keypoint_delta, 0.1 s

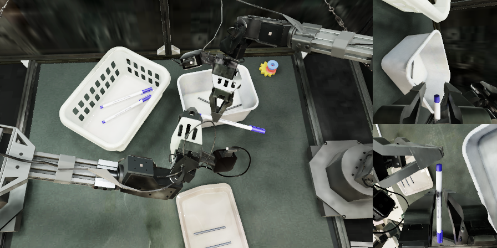R 76 641 296, -25 81 -53, 24 58 78, 8. L 19 646 302, 25 48 84, 15 -87 46, 24. Camera 796, 1 92 40, 100 -1 0

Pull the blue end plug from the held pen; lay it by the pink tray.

R500500500502504506498495494 L503500499500496503499504499
